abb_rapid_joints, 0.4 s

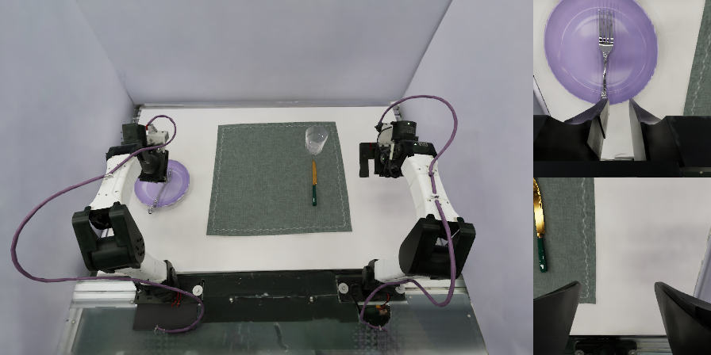R joints -8 83 71 -49 -4 -10, 329 -344 160, 49 1 -87, 2 -100 0, 91. L joints 10 88 68 -46 5 13, 329 357 121, 42 -1 -91, -7 -100 -2, 28. Camera -161 15 957, 51 -1 -86, -1 -100 0
T_ROB_R: MoveAbsJ [-7.9,83.2,70.7,-48.6,-4.0,-9.8], vmax, fine, tool0;
T_ROB_R: g_MoveTo 91.0;
T_ROB_L: MoveAbsJ [9.7,88.4,68.4,-46.0,4.9,13.0], vmax, fine, tool0;
T_ROB_L: g_MoveTo 28.0;

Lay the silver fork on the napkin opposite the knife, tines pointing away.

T_ROB_L: MoveAbsJ [14.2,91.7,68.6,-45.7,9.1,20.3], vmax, fine, tool0;
T_ROB_L: g_MoveTo 28.3;
